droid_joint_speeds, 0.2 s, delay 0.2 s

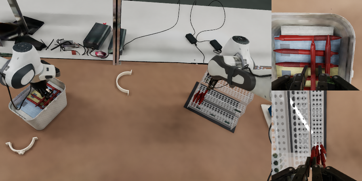R joints -3 21 4 -104 -2 125 124, 640 -513 201, -1 0 -100, -85 52 0, 8. L joints 1 23 -19 -111 11 131 9, 600 366 143, 0 1 -100, -53 -85 0, 25. Camera -10 -6 1097, 57 -9 -82, -3 -100 9

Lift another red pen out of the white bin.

[0.00, 0.05, 0.00, 0.01, -0.01, 0.06, 0.01, 1.00, 0.00, 0.00, 0.00, 0.00, 0.00, 0.00, 0.00, 1.00]
